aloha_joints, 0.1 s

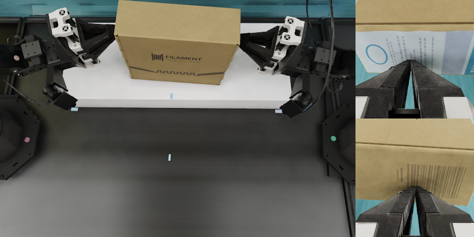R joints -33 -12 63 -30 -55 -77, 162 -115 209, 24 97 1, -8 1 100, 0. L joints 40 -9 65 28 -62 81, 171 123 223, 27 -96 5, 10 -3 -99, 0. Camera -128 -9 671, 27 2 -96, 2 -100 -2
[0.693, -0.163, 1.126, 0.481, -1.081, 1.408, 0.00, -0.574, -0.206, 1.106, -0.525, -0.964, -1.339, 0.00]

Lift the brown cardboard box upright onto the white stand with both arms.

[0.662, -0.114, 1.120, 0.480, -1.104, 1.431, 0.00, -0.571, -0.180, 1.094, -0.516, -0.983, -1.356, 0.01]
